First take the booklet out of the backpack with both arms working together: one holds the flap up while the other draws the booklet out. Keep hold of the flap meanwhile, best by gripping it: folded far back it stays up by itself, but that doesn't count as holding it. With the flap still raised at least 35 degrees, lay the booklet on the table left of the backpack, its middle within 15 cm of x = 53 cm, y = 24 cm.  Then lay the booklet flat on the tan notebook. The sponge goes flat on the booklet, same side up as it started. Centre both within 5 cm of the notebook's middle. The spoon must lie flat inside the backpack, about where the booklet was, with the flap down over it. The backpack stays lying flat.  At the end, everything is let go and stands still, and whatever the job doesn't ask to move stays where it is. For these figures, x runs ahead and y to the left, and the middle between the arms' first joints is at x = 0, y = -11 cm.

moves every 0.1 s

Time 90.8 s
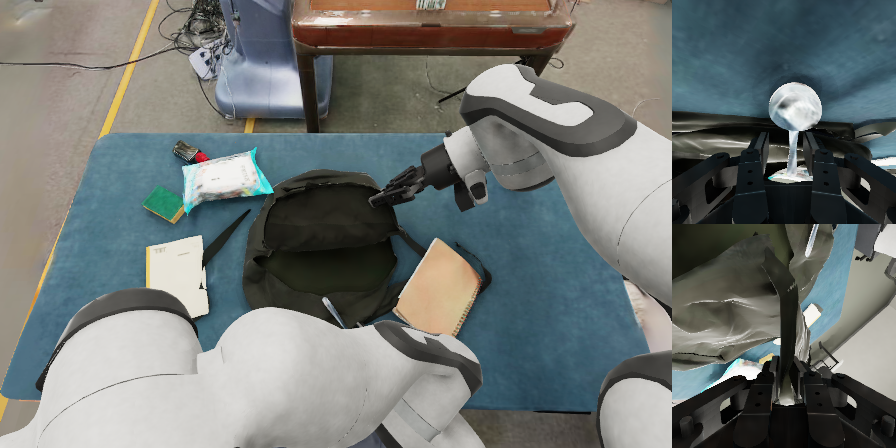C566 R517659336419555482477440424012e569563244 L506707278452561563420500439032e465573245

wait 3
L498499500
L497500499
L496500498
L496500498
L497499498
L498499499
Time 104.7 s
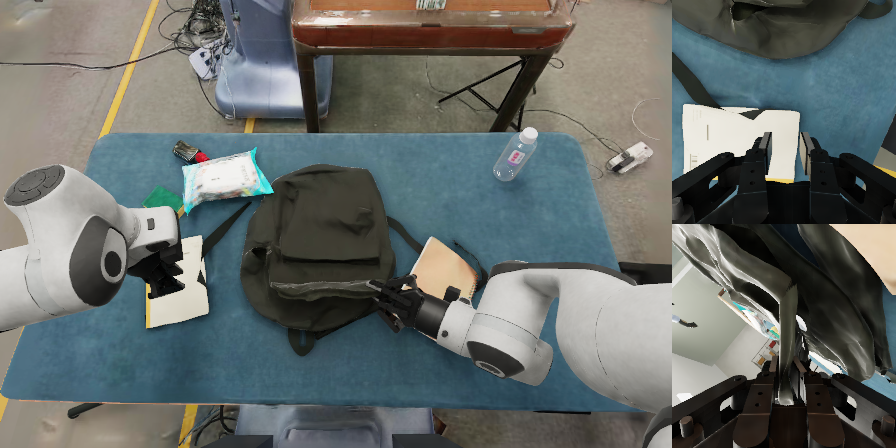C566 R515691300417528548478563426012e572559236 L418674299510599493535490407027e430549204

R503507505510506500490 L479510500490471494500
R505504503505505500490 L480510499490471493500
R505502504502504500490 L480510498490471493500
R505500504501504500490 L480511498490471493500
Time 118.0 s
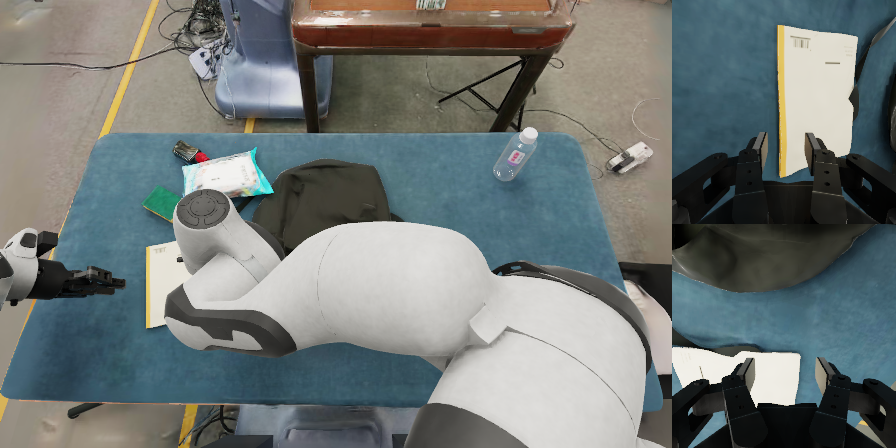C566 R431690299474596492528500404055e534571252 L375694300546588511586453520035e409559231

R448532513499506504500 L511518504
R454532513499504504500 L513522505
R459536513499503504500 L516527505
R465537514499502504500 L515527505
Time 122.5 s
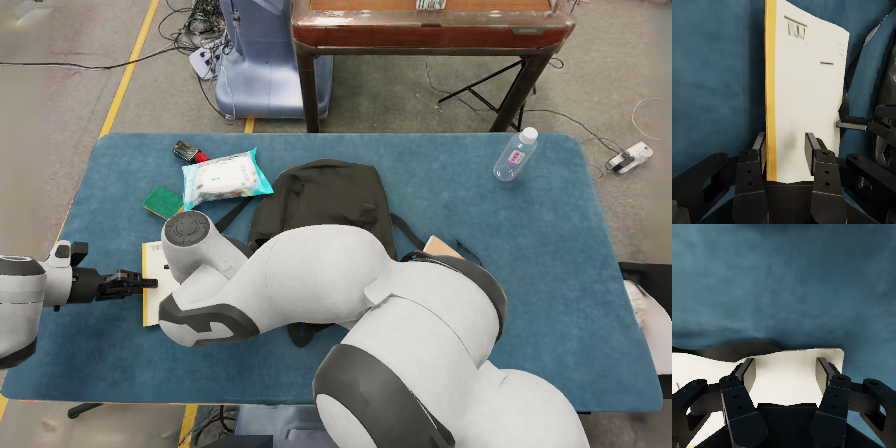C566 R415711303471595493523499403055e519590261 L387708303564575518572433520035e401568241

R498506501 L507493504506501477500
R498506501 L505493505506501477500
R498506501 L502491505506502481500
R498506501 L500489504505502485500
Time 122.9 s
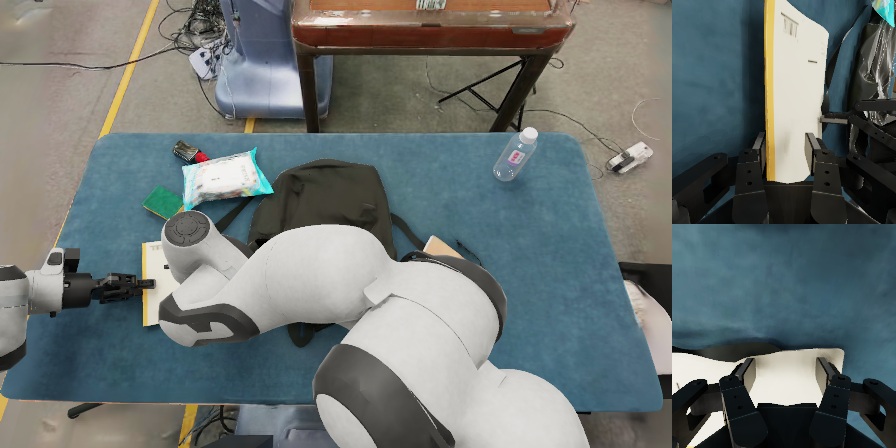C566 R415711303471595493523499403055e519590261 L387707303577560521558420517035e394573243

R498506501 L500490504503501490466
R498506501 L501490505502501493466
R498506501 L502490504502501495469
R498507501 L503490504502501496479
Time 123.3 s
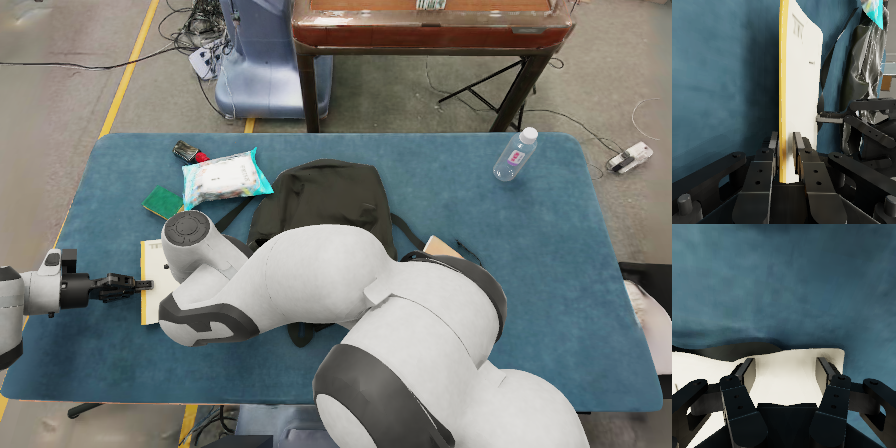C566 R415711303471595493523500403055e519590261 L387707304579557521555418515013e392575243

R498507500 L503491503502501496487
R498507500 L502496502501501498490
R498507500 L501498502501501499490
R498507500 L500499502501501500491
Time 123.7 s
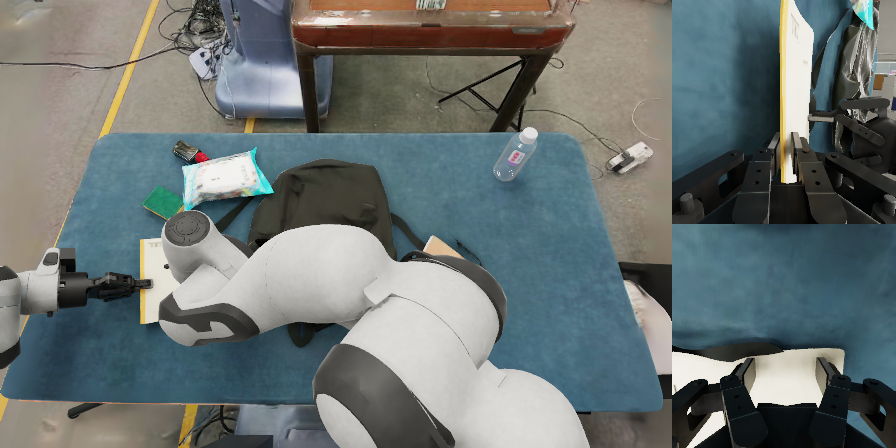C566 R415711303471595493523500403055e520589261 L387705304581554521552416514010e391575243

R498506500
R498506500
R498506500
R498506500
R498506500
R498506500
R498506500
R498506500
R498506500
R498506500
R498506500
R498506500
R498506500
R498506500
R502492500
R507478500
R519470498
R532463495
R544461490
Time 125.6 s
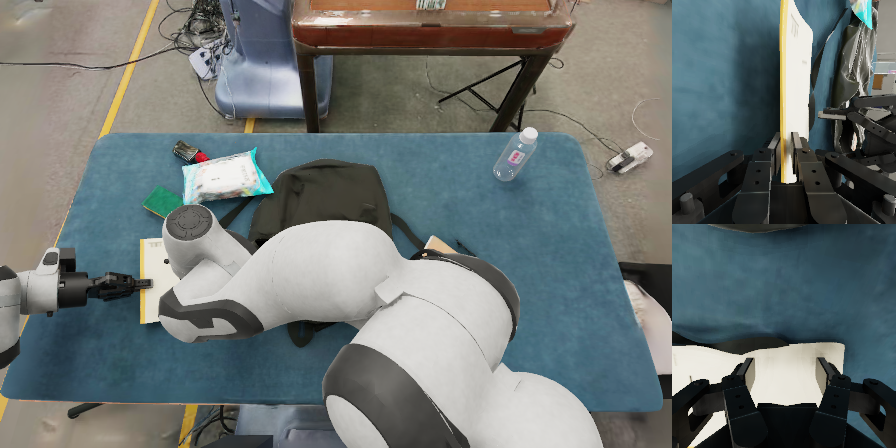C566 R417706305469595494522501402055e523586260 L387704304581554521552416514009e391575243

R553462485
R556464482
R557465479
R547473480
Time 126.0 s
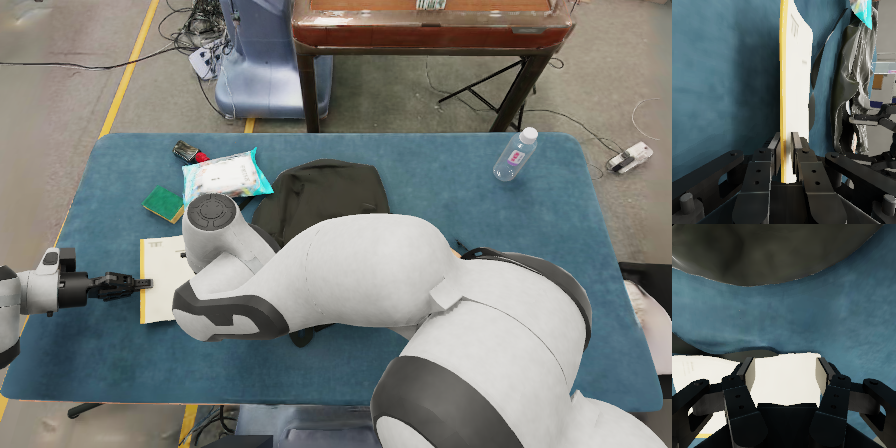C566 R429697304468595493522500402055e532577257 L387704304581554521552416514009e391575243

R547474480 L501494501501500498491
R548474480 L502488501501500496491
R552472480 L503482501502500495491
R545477482 L503483501502500495491
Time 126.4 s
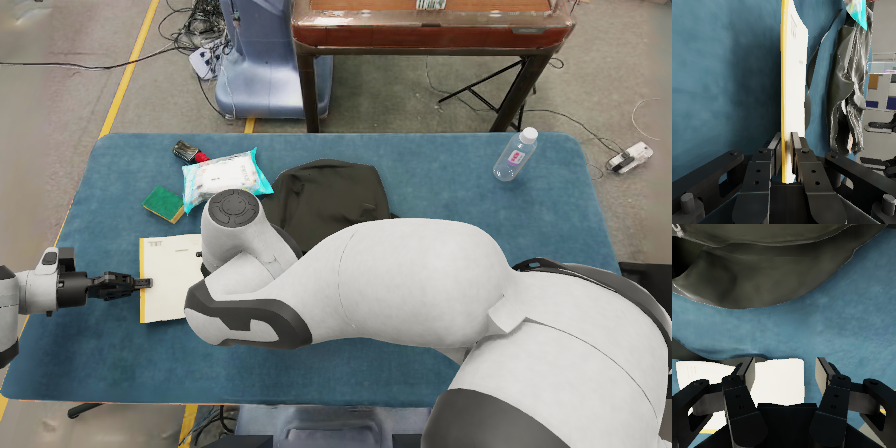C566 R437691302468594492522500402055e539570252 L388703304582552522551415514009e391575243

R548478482501498497500 L502477501502500495492
R550478481501498497500 L503470501502500494492
R554476479500498497500 L502464501502500493493
R547482481500499496500 L501469500501500495494
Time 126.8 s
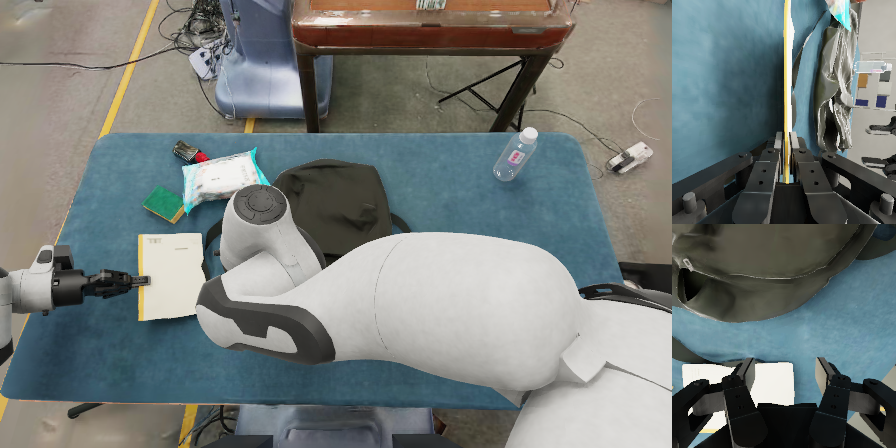C566 R448683300466594493522501403055e546562244 L389698305585548523547412511005e391574241

R552485481501499495500 L500468499500500495495
R554487480501498495500 L501464498500500494495
R559487478500498494500 L502459498500500493495
R551492481501498494500e489477439 L502464498499500494495
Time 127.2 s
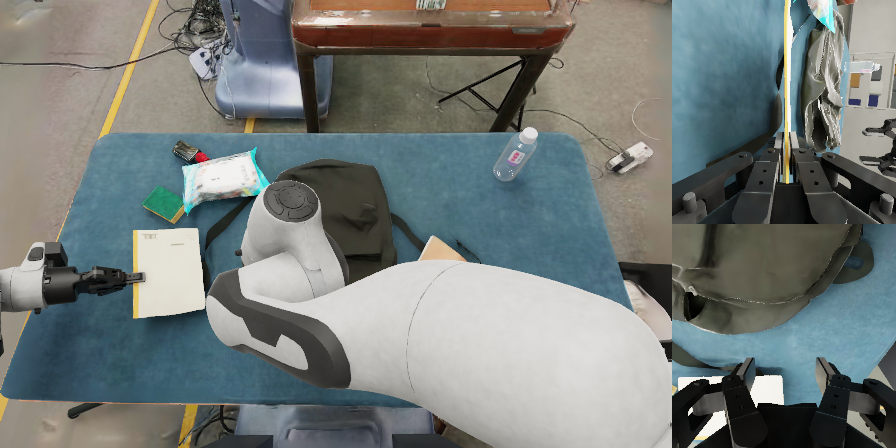C566 R456678298465593492523501403055e549557235 L389694305586545523544411510005e391572240

R554495482501499493500e480479433 L501472498499500495495
R556496480501498492500 L502479497498500496495
R560495479502498492500 L502484496498500497495
R550495483502499493500 L502485496498500497495
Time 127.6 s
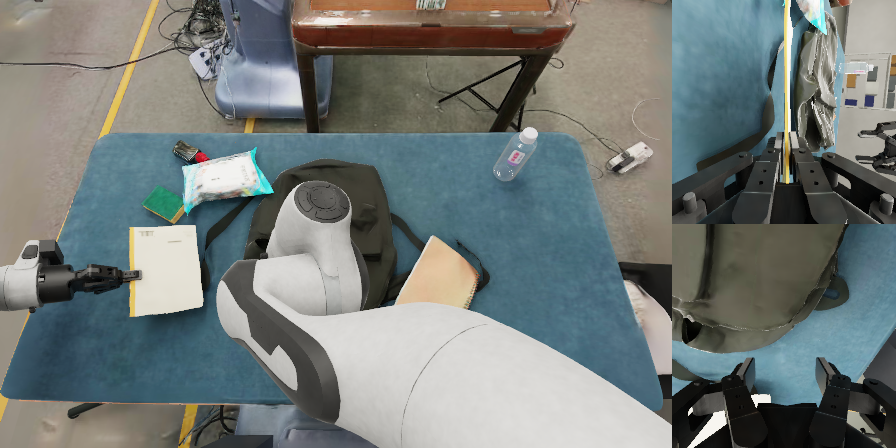C566 R470676296468594492524500403055e544552220 L388690305587544524543410509005e392571239

R551497482502499493500 L502485496498500497495
R554499481502499494500 L501487497
R559501479501498494500e478499440 L500490497
R551501481501499495500e481500449 L500495497
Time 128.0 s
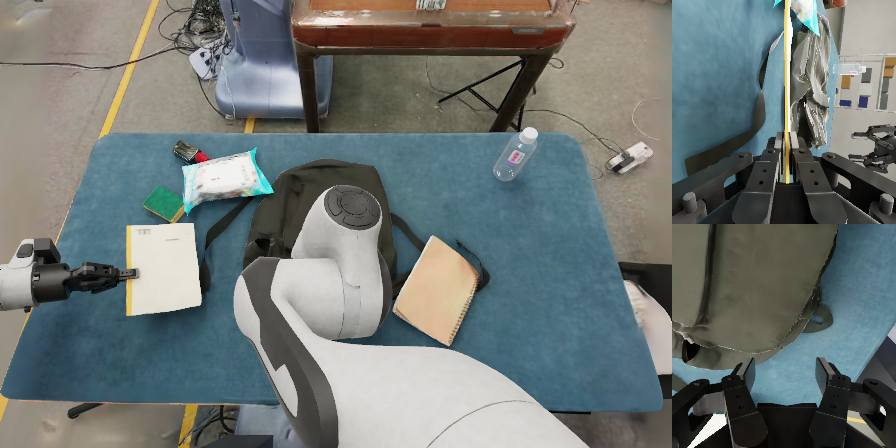C566 R481674294471595493525501403055e541550208 L389686305588542524540409511005e392570238

R552501481501499494500 L501499497
R555502481501499494500 L502502497
R560502480501499494500 L502503498
R551503482500500496500 L501502499
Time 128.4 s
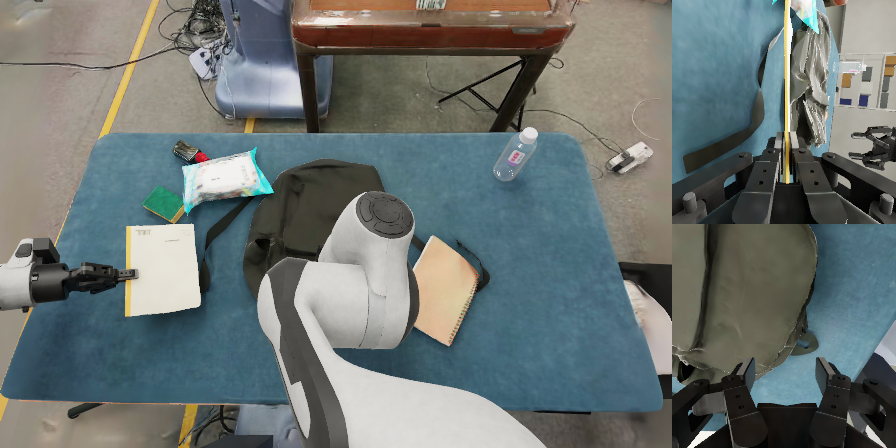C566 R494674292474596494527501404055e538551199 L389686305588542523540409511005e392570237

R551502481500500496500 L501502499
R552502480500499496500
R556502479500499496500
R547502480500499496500
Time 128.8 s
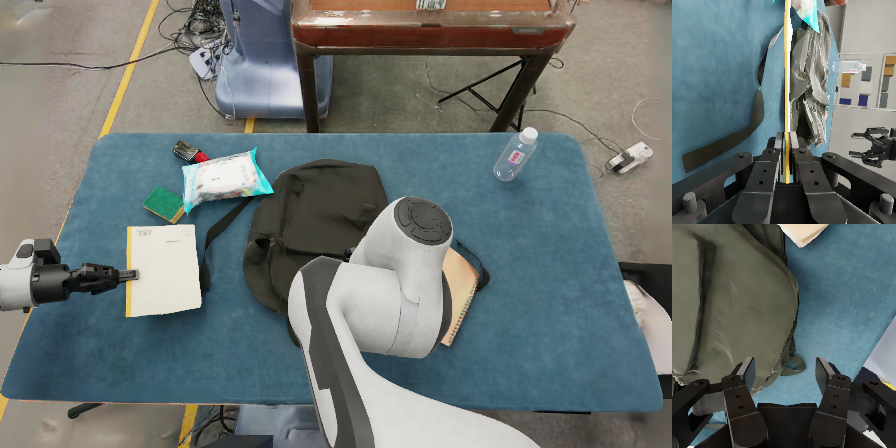C566 R506674290477597495528501404055e537551193 L389686304588542523540409511005e392570237

R548502479500499496500
R550502478500499496500
R556502478500499496500
R549502480500499496500
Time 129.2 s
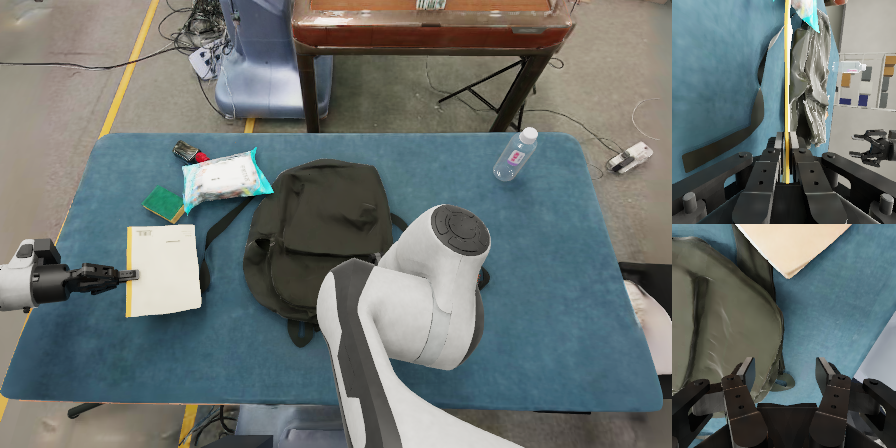C566 R518674287479598496528502404055e536552188 L389686304588542523540409511005e392570237

R551502480500499496500
R552502479500499495500
R557502477499499495500
R548502479499499496500
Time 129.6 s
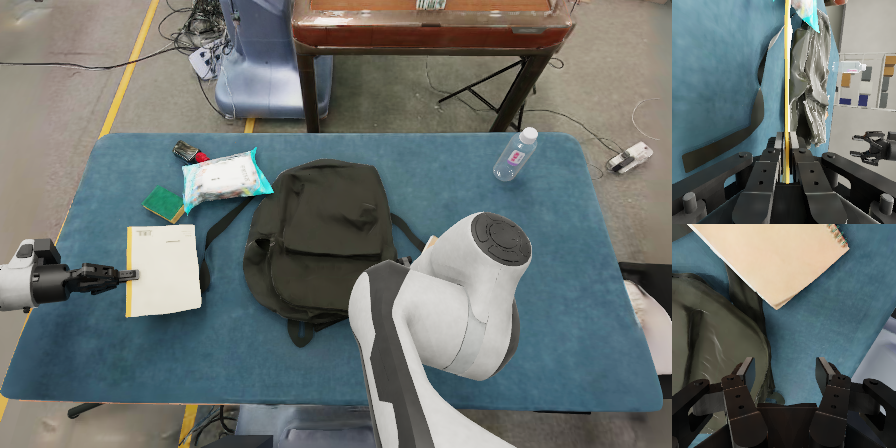C566 R530674286481598497529502404055e535553185 L389686304588542523540409511005e392570237

R548502478499499496500
R550503478499499496500
R554503477499499496500
R546503478499499497500
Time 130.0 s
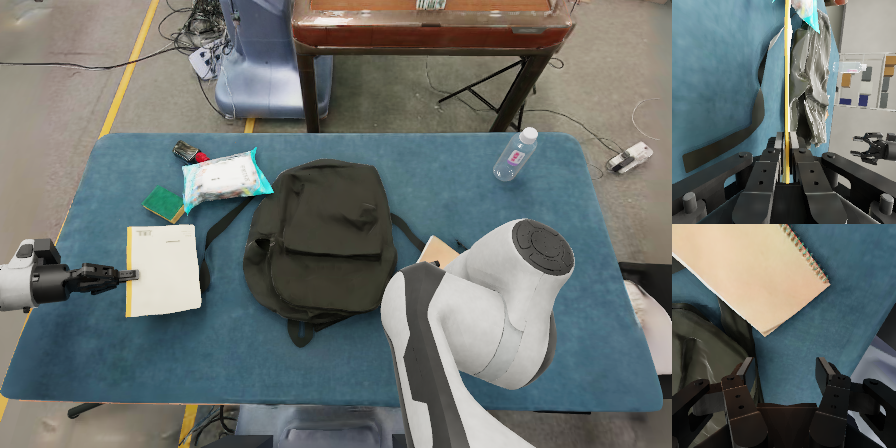C566 R542674284484599498530502405055e534553183 L389686304588542523540409511005e392570237

R546502477499499497500
R547502476499499496500
R552502476499499496500
R543502477499499497500
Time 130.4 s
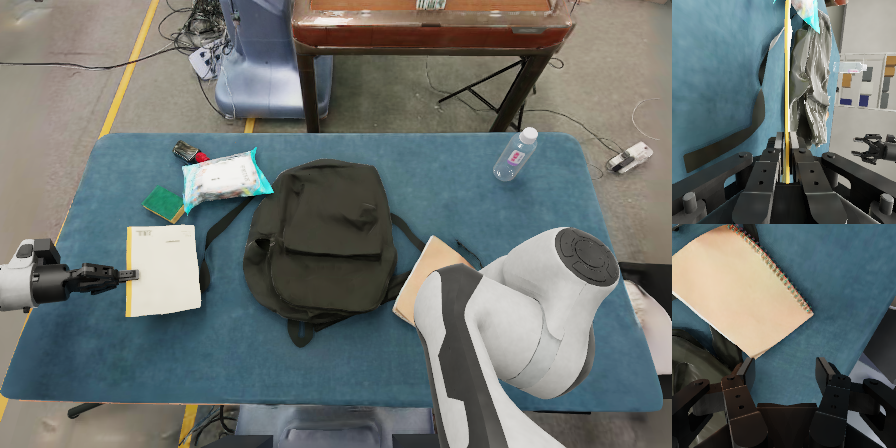C566 R555673281487599498531503405055e533554182 L389686304588542523540409511005e392570237

R543503477499499497500
R545503477498499497500
R549503476499499497500
R541503478499499497500
